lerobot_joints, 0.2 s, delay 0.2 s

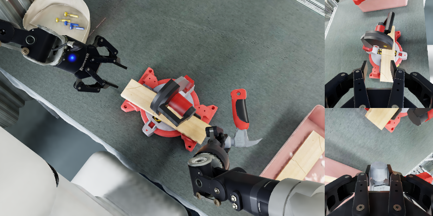R joints -107 -33 147 -128 68 -2 57, 376 -208 201, 61 -4 -79, 61 66 44, 31. L joints -80 59 -100 -123 -38 -10 -26, 357 102 264, 33 -65 -69, -93 -10 -35, 49. Camera 138 -179 1102, 24 16 -96, 56 -83 0
{"right_j1.pos": -107.2, "right_j2.pos": -32.7, "right_j3.pos": 147.1, "right_j4.pos": -127.7, "right_j5.pos": 67.6, "right_j6.pos": -2.3, "right_j7.pos": 57.3, "right_grip.pos": 35, "left_j1.pos": -80.3, "left_j2.pos": 58.9, "left_j3.pos": -100.0, "left_j4.pos": -122.9, "left_j5.pos": -37.6, "left_j6.pos": -10.0, "left_j7.pos": -26.4, "left_grip.pos": 55}

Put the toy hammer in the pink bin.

{"right_j1.pos": -106.1, "right_j2.pos": -42.9, "right_j3.pos": 149.5, "right_j4.pos": -127.2, "right_j5.pos": 70.2, "right_j6.pos": -3.1, "right_j7.pos": 52.9, "right_grip.pos": 0, "left_j1.pos": -75.2, "left_j2.pos": 64.4, "left_j3.pos": -101.5, "left_j4.pos": -125.2, "left_j5.pos": -36.9, "left_j6.pos": -6.2, "left_j7.pos": -21.3, "left_grip.pos": 57}
